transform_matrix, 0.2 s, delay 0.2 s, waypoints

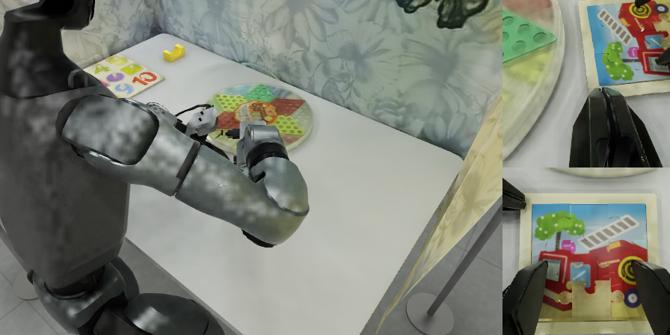R 272 -102 20, 42 36 -83, 64 -77 -1, 59. L 274 -22 13, 46 -69 -57, -84 -55 -1, 0. Camera -156 -451 579, 55 46 -70, 64 -77 0
right matrix: 0.644 0.639 0.421 0.272 0.529 -0.769 0.359 -0.102 0.553 -0.009 -0.833 0.020; gripper: 0.059
left matrix: 0.304 -0.836 0.456 0.274 -0.476 -0.548 -0.687 -0.022 0.825 -0.008 -0.565 0.013; gripper: 0.000

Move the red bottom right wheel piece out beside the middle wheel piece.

right matrix: 0.643 0.640 0.419 0.266 0.530 -0.768 0.359 -0.107 0.552 -0.009 -0.834 0.012; gripper: 0.060
left matrix: 0.334 -0.835 0.437 0.271 -0.487 -0.550 -0.679 -0.018 0.807 0.014 -0.590 0.007
